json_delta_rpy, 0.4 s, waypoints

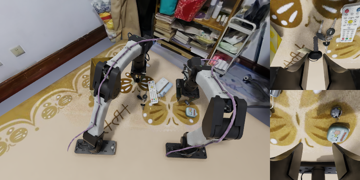R 252 -230 116, 21 1 -98, -2 -100 -2, 61. L 355 26 141, 8 -2 -100, -8 -100 2, 28. Camera -188 31 846, 55 1 -83, 4 -100 1

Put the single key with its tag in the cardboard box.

{"right": {"position": {"x": 62.9, "y": 125.8, "z": -21.4}, "rotation": {"roll": -0.7, "pitch": -0.7, "yaw": 8.7}}, "left": {"position": {"x": 66.3, "y": 150.2, "z": 46.0}, "rotation": {"roll": 0.1, "pitch": -7.6, "yaw": 8.7}, "grip": 0.00}}
